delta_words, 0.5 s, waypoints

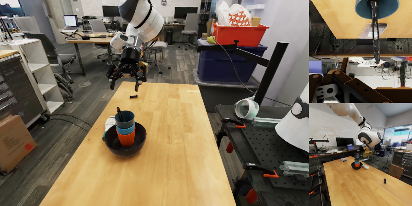R -112 254 484, -12 58 -81, 99 0 -15, 88. Camera 507, 0 54 84, 100 0 0

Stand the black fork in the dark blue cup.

R down 2 near 1 tipaway 0
